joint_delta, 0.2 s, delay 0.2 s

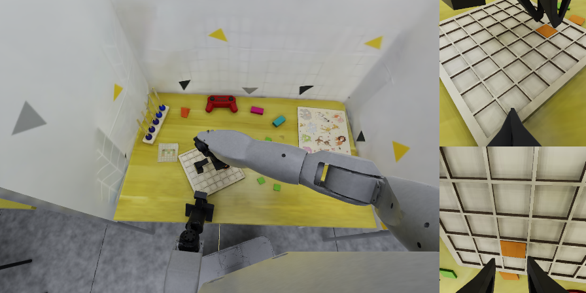R joints -31 -19 64 70 59 -39 89, 487 -78 36, -12 -29 -95, 98 12 -16, 30. L joints -24 10 -20 -91 -4 6 7, 389 39 23, 75 -43 -51, -50 -86 -1, 0. Torso joints -140. Base. Head -17 64. Camera 178 37 886, 42 -13 -90, -31 -95 -1

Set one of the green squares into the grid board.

R530458423563473415462529 L499500500496500519499500 B500500500
